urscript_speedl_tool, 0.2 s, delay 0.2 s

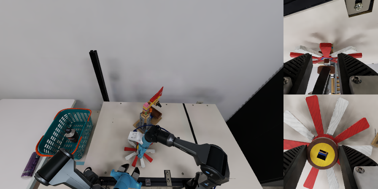R 9 765 276, -26 96 7, 30 1 95, 51. L -35 773 165, 25 72 65, -94 0 35, 39. Camera 853, 2 71 70, 100 -3 0

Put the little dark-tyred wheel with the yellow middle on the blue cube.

speedl(in_tool([-0.001, 0.000, 0.001, 0.00, 0.00, 0.00]), a=5) # right
rq_move(226) # right
speedl(in_tool([0.000, 0.000, 0.000, 0.00, 0.00, 0.00]), a=5) # left
rq_move(150) # left
